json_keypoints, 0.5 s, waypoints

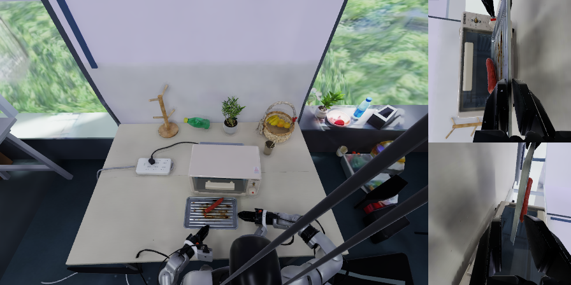R 256 -16 95, 20 94 -27, 0 28 96, 24. L 206 119 98, 77 -60 -21, -25 1 -97, 7. Camera -59 76 976, 62 2 -78, 0 -100 -2
{"right": {"points": [232.3, -128.7, 127.6, 256.2, -22.0, 73.4, 256.2, -9.6, 116.1]}, "left": {"points": [113.0, 190.6, 123.4, 202.5, 119.2, 84.9, 209.4, 118.8, 111.1]}}

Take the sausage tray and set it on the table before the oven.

{"right": {"points": [237.9, -114.5, 126.5, 264.2, -7.7, 73.8, 264.1, 4.1, 115.7]}, "left": {"points": [113.1, 190.9, 123.4, 203.5, 119.5, 88.2, 208.6, 119.3, 107.5]}}
